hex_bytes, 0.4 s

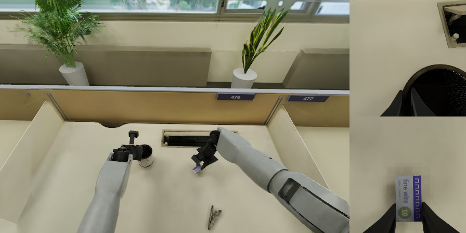R 134 844 445, -34 90 -26, -61 -1 79, 29. L -201 783 506, 10 75 65, 99 0 -15, 11. Base. Camera 886, 0 72 69, 100 0 0

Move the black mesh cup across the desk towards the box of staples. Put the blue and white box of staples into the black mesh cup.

6B459448B7788B58C2AFD8E6BA3721713802957FFF800800800
